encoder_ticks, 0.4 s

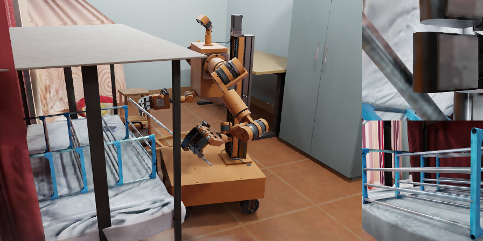R joints 54 -69 -85 -94 19 -27 90, 321 -323 216, -5 99 12, -59 -12 80, 114, tips -130 -31 147, -226 -161 109, -204 -194 105, -175 -219 94. L joints -57 -50 -36 113 113 -119 44, 263 486 206, 60 -25 -76, 20 97 -16, 0, tips -140 69 118, -121 91 112, -67 84 91, -45 108 82. Torso joints 358. Base. Camera 587 2128 964, -17 -92 -34, -98 18 0
2667,1265,1080,980,2264,1736,3070,114,-130,-31,147,-226,-161,109,-204,-194,105,-175,-219,94,1400,1478,1641,3336,3331,689,2545,0,-140,69,118,-121,91,112,-67,84,91,-45,108,82,358,0,0,2048

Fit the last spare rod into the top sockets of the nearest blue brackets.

2667,1265,1080,980,2264,1736,3070,114,-131,-31,146,-225,-161,110,-203,-194,105,-174,-219,94,1206,1532,1778,3336,3457,903,2743,0,-141,69,117,-121,92,112,-67,84,91,-45,108,82,358,0,0,2050
